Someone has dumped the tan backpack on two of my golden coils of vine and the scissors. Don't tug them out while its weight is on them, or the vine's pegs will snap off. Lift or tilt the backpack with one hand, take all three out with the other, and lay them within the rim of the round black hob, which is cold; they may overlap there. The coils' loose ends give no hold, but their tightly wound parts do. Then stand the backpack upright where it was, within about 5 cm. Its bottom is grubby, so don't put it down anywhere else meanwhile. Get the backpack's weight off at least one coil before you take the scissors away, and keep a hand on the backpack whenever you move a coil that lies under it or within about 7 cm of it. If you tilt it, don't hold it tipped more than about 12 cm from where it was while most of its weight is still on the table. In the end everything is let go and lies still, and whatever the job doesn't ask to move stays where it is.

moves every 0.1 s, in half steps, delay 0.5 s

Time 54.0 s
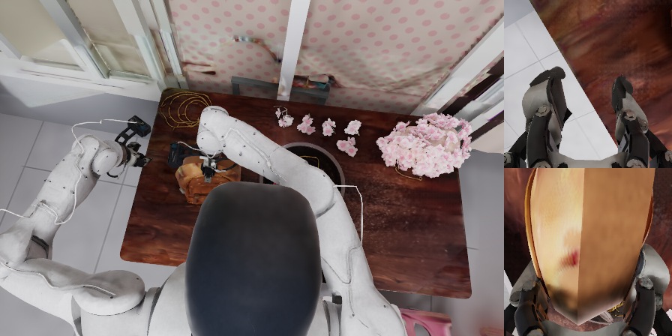C571 R468772343485597484503517599081e536689302 L410785357522592533581501441046e371703266

R511392516
R510386520
R509390516
R504432511
R498472509
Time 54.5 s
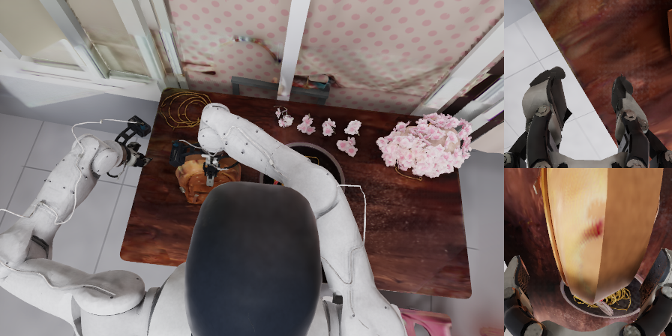C571 R471766343487598483503517598120e538685302 L410785357522592533581501441046e371703266

R496494501
R496494499
R495496497
R495496497
R498496498
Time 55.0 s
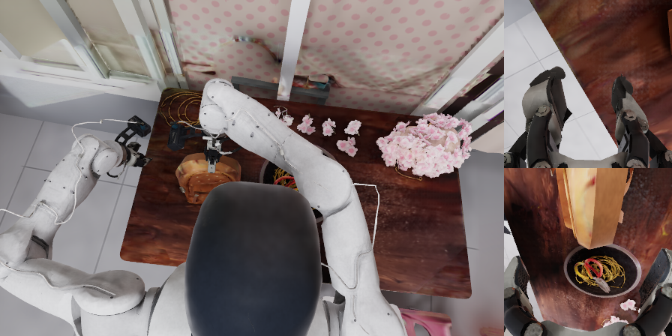C571 R474747346486598484503516599120e541676302 L410785357522592533581501441046e371703266

R498496500
hold
hold
hold
hold
hold
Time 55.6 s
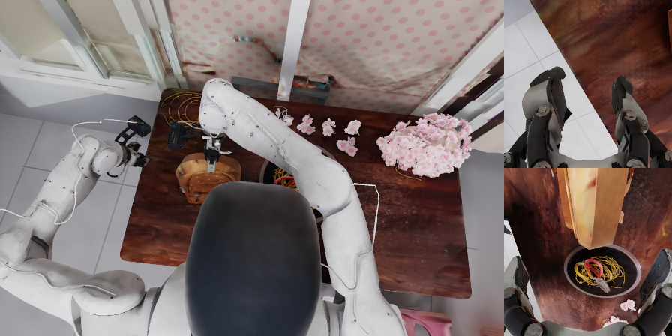C571 R473746346486598484503517599120e541676302 L410785357522592533581501441046e371703266

hold
hold
hold
hold
hold
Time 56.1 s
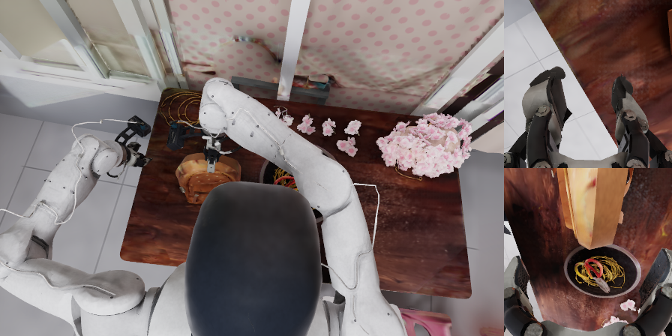C571 R473746346486598484503517599120e541676302 L410785357522592533581501441046e371703266

hold
hold
hold
hold
hold
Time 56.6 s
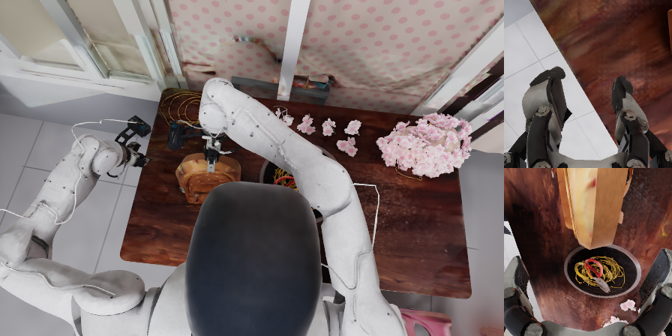C571 R473746346486598484503517599120e541676302 L410785357522592533581501441046e371703266

done
